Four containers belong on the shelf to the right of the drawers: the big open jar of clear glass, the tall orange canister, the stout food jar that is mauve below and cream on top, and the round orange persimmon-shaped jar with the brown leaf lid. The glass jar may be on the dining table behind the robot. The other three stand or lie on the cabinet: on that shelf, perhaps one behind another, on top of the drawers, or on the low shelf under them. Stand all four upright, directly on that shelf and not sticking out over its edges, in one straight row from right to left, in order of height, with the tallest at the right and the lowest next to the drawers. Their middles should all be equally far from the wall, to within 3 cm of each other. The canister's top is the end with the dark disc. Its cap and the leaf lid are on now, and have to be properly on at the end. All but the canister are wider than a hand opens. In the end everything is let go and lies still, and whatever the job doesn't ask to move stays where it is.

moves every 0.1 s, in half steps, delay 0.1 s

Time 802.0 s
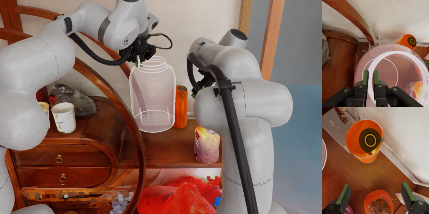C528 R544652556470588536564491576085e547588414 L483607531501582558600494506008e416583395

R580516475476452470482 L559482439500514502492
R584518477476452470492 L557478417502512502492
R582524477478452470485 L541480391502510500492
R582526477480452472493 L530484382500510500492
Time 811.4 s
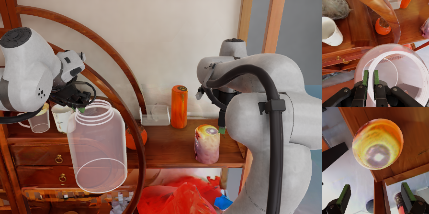C528 R561664507499600500534500594086e561581387 L439618464516581556598495478008e401609319

hold
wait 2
R502520504500498500500
R503542510500496500500
R501570512
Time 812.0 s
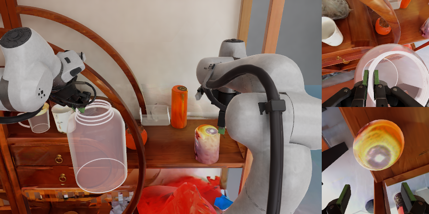C528 R561666507500600500533500594086e561581388 L439618464516581556598495478008e401609319

R497580508
R494570503
R494556503
R483532509
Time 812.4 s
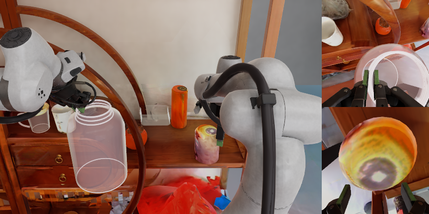C528 R561681508500600500532500595086e559582392 L439618464516581556598495478008e401609319

R473516510
R463504513
R461500515
R452502518
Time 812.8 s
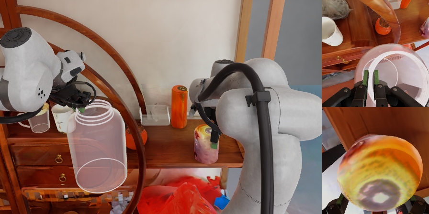C528 R555684510500600500532500595086e557582395 L439618464516581556598495478008e401609319

R440502521
R426502524
R421500527
R419500529
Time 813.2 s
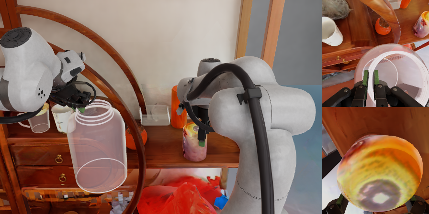C528 R542684514500600500532500595086e553583399 L439618464516581556598495478008e401609319

R421500527
R423500528
R422500525
R426500526
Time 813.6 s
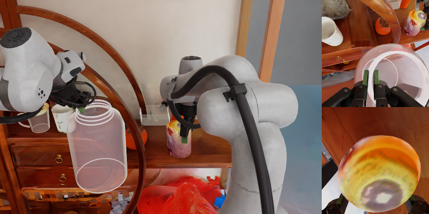C528 R526684519500600500532500595086e547584405 L439618464516581556598495478008e401609319

R430502524
R446500520
R456500516
R469500511
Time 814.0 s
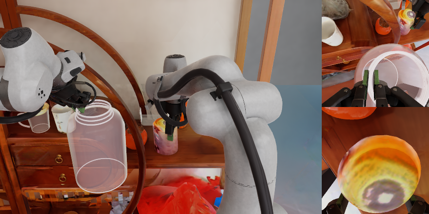C528 R513684524500600500532500595086e542587411 L439618464516581556598495478008e401609319

R471500510
R484502505
R492502501
hold
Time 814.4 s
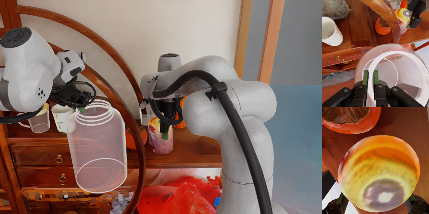C528 R509684525500600500532500595086e540588413 L439618464516581556598495478008e401609319

hold
R514496495
R531490491
R541480485
R537474485
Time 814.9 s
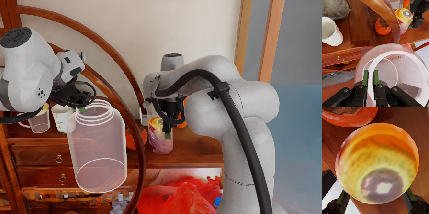C528 R513682524499600500533500595086e542587411 L439618464516581556598495478008e401609319

R542476483502504504500
R552478482505510510500
R551480492510518519500
R540480503516522521500
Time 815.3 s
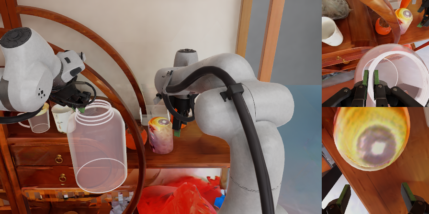C528 R522677522495600503538500592086e548584405 L439618464516581556598495478008e401609319

R528470528520532524500
R522456544524538528500
R513434563528542530500
R508430571530544531500
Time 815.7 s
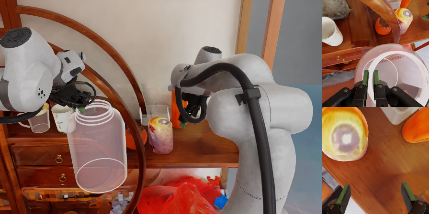C528 R528670527481596518557496582086e553582398 L439618464516581556598495478008e401609319

R499424582530544531500
R497424586530544531500
R495432586528538526500
R489446583526532522500
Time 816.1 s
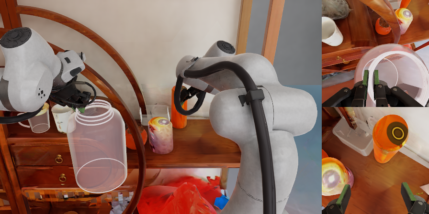C528 R529652546471582549584497554086e554582397 L439618464516581556598495478008e401609319

R484470569519524516500
R485482559515516511500
R491492529508508505500
R499496510
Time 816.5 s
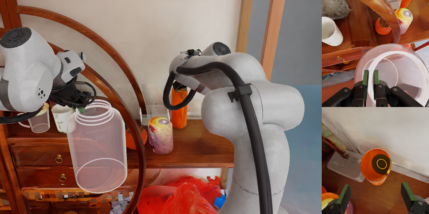C528 R526646559471571564592501540086e550583403 L439618464516581556598495478008e401609319

R502498496
hold
hold
hold
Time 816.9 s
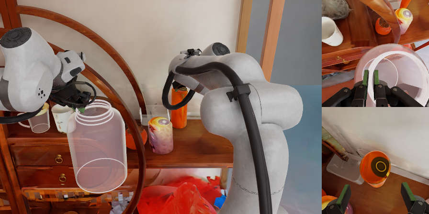C528 R526646559472571565592500540086e550584404 L439618464516581556598495478008e401609319

hold
R495514514
R490528527
R482544545
R478546550
R480540544
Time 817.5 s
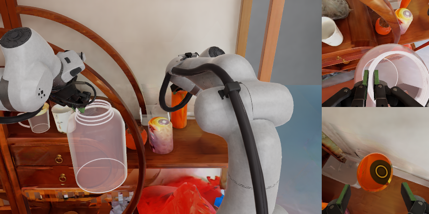C528 R524652565472571564592500540086e547586410 L439618464516581556598495478008e401609319

R485532539
R489524529
R490520523
R495510514502500500465
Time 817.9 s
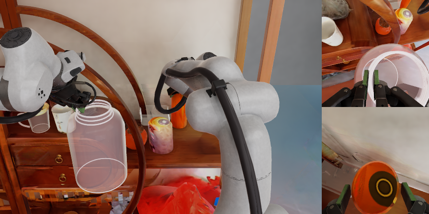C528 R521659571472571564592500540086e543590417 L439618464516581556598495478008e401609319

R497502506502500500465
R500498502500500502467
R498498502500498502475
R498498502500498500475
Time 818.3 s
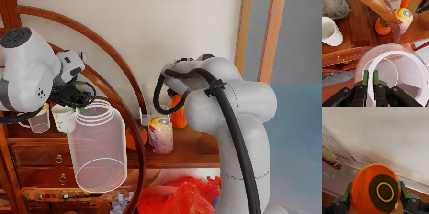C528 R521660572472571565592500540075e542590419 L439618464516581556598495478008e401609319

R498498502502500500475
R501484494
R501470488
R507472462
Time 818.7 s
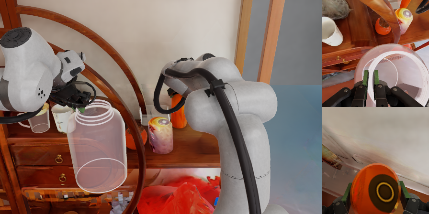C528 R521659572472571565592500540075e543590417 L439618464516581556598495478008e401609319

R513484443
R519498419
R518494409
R512496403
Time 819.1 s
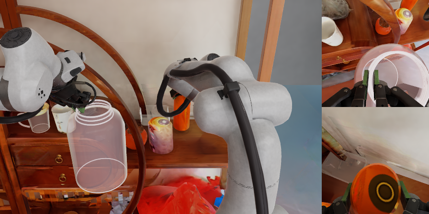C528 R524656560472571565592500540075e548585407 L439618464516581556598495478008e401609319

R508498402
R501500416
R500498424
R501498442
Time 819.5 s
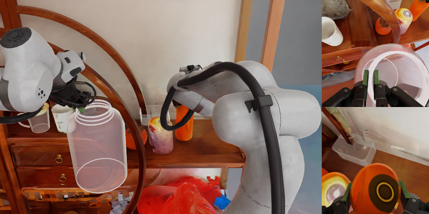C528 R525656541471571565592501540075e555581391 L439618464516581556598495478008e401609319

R500500452
R499506468
R498512478
R499516490
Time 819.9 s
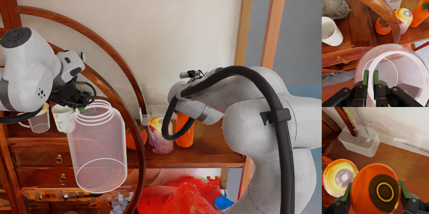C528 R525657532471571565592500540075e558581383 L439618464516581556598495478008e401609319

R496514498
R498506502
hold
hold
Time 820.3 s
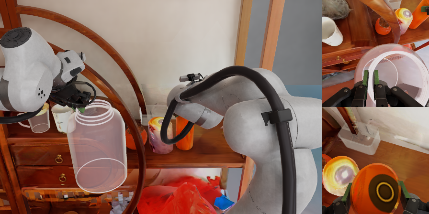C528 R525660530472570565592500540075e558581383 L439618464516581556598495478008e401609319

hold
hold
R500500502500500500514
R500500502500500500511
R500500502498500500511
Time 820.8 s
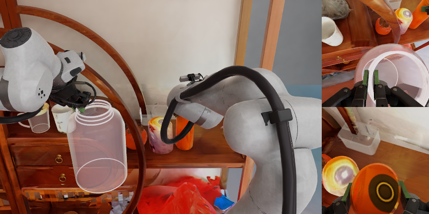C528 R525660530472570565592500540075e558581383 L439618464516581556598495478008e401609319

R500498500500500500505
R505484486
R510474473
R518458457
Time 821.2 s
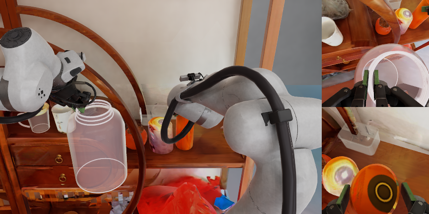C528 R525658530472570565592500540086e559581381 L439618464516581556598495478008e401609319

R520454452
R528464448494504497500
R537478445492508497500
R558484431490516495500 L516500501500502500492
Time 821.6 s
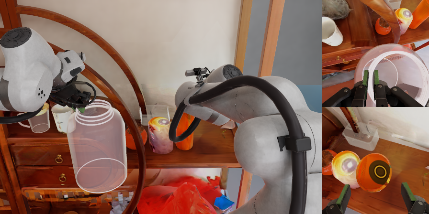C528 R529651522472571565592501539086e561582369 L439618464516581556598495478008e401609319

R573480416492520495500 L534500501500504500492
R587480399490524495500 L566502504500508498492
R591484397490526495500 L584502507500508498492
R593488400490528495500 L607504511500510498492
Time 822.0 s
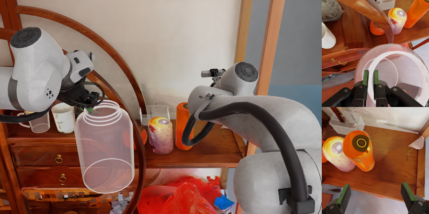C528 R546646503484576563597501524086e557590346 L448618464519581555597495474008e402607321

R593490402490528497500 L619504514500510500492
R595490402490528497500 L627504517500510498492
R597490402488528497500 L627506519500512498492
R596494408488530497500 L624506525500512500492
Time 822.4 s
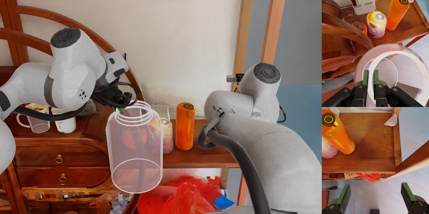C528 R565643483497580560600500504086e547602328 L473619466524581553594495466008e404599330

R596498412488530499500 L626508527500510500492
R588504437488528499500 L624506535500508500492
R576508456486524501500 L619506538502508500492
R581506473486528503500 L617510546502508500492
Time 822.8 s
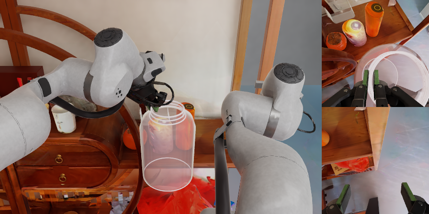C528 R582643468508584554599500485086e537609322 L496621471528581551591494459008e410591342

R593504472486532505500 L618512548500508500492
R600498458488534503500 L614512558500506500492
R597494446490534503500 L607510563502506502492
R577490446494526501500 L589508562
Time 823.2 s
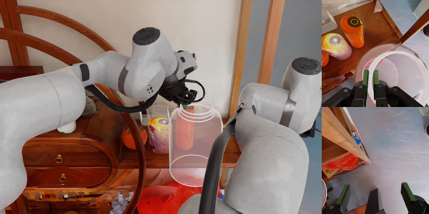C528 R603644461517589542592501461086e531603331 L523625482532582548588494453008e419584366

R560494455494520501500 L574508554
R528498478496510502500 L556506547500500500492
R511498493 L548504546
L544506550
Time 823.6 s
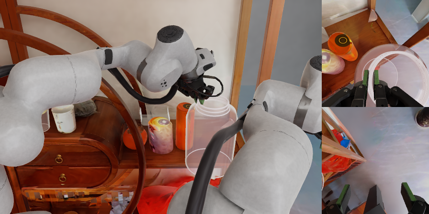C528 R613643453521591537587501451086e528601334 L536627494532581548587494452008e420584391

L544504554
L548504568
L551502581
L545502586
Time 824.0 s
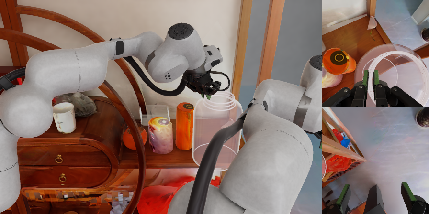C528 R613643454520591537587501451086e529601334 L544629508532582548587493452008e421591416

L537502581
L525498564
L521496554
L519502540
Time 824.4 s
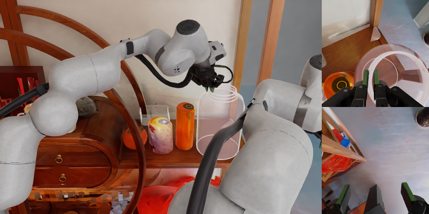C528 R613643454520591537587501451086e528601334 L550631526532582548588494452008e430603430

L515504535
L510502527
L510500523
L511502515
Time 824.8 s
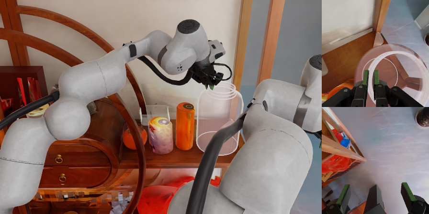C528 R613643453520591537587501450086e528601334 L550633534532582548588494452008e436610434

L511502511
L510498501
L511494493
L511492489
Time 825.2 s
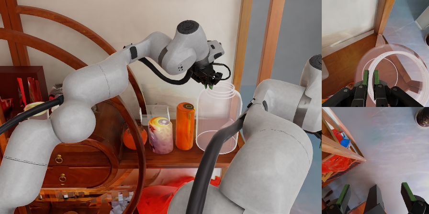C528 R613643453520591537587500450086e528601334 L550634538532582548588494452008e438613436

L511494489
L509494491
L509494491
L507496493
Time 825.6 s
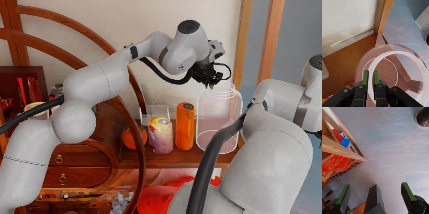C528 R613643453520591537587500450086e528601334 L551634537532582548587494452008e438613436

L502496496
hold
hold
hold
hold
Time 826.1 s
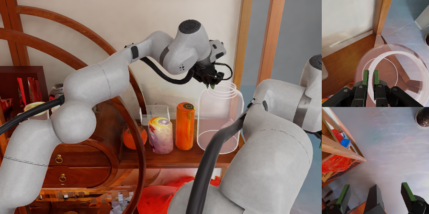C528 R613643453520591537587500450086e528601334 L552633537532582548587494452008e439613435

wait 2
L496506500
L492512499
L494514501
L498514502
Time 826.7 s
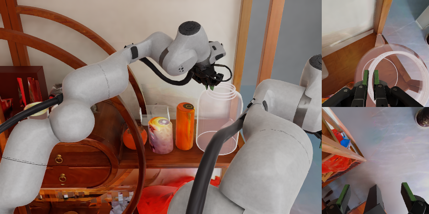C528 R613643453520591537587500450086e528601334 L551635537531582548588495452008e437612435

L502510498
L502510498
L500504500
L498504500
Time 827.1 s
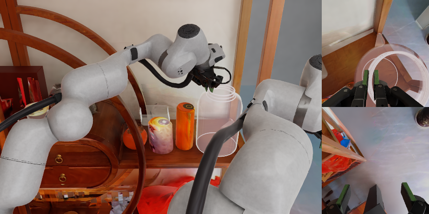C528 R613643453520591537587500450086e528601334 L551637536532581548587495452008e436611435

hold
hold
L500504500
L500504500
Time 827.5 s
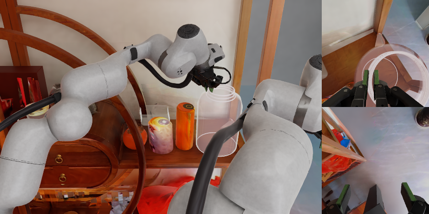C528 R613643453520591537587500450086e528601334 L551637536532581549587494452008e436611435

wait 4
L500502500500502500532
L500500500500502500532
L498500500500500500531
L496504498500500502522
